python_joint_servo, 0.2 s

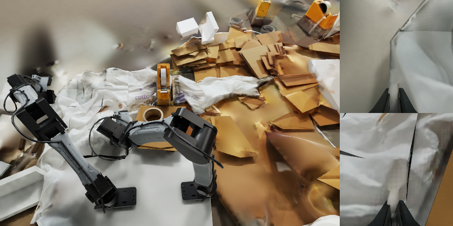R joints 62 100 59 -15 24 49, 256 147 70, 59 26 -76, 16 -97 -20, 9. L joints 40 145 126 -43 27 36, 507 510 51, 62 -7 -79, -8 -100 3, 9. Camera -185 -38 838, 56 -4 -82, -9 -100 -1
right.servo_j([1.083, 1.751, 1.030, -0.264, 0.413, 0.863])
right.gripper.move(0.009)
left.servo_j([0.695, 2.528, 2.207, -0.748, 0.466, 0.636])
left.gripper.move(0.009)

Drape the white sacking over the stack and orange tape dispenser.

right.servo_j([1.094, 1.701, 1.035, -0.261, 0.402, 0.874])
right.gripper.move(0.000)
left.servo_j([0.707, 2.471, 2.197, -0.754, 0.505, 0.640])
left.gripper.move(0.000)
